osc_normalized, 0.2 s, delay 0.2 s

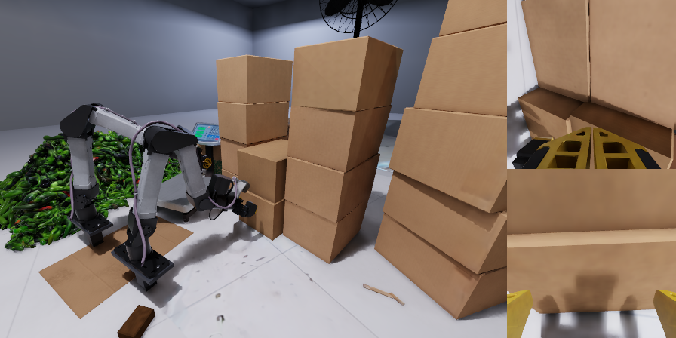R 410 -305 147, 88 -22 -42, -25 -97 -1, 93. L 401 -102 292, 83 -20 -51, 50 -13 86, 0. Camera -238 -755 615, 78 50 -36, 54 -84 0

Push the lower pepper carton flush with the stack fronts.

[0.128, -0.028, 0.127, -0.027, -0.095, 0.003, -1.00, 0.000, 0.000, 0.000, 0.000, 0.000, 0.000, 1.00]
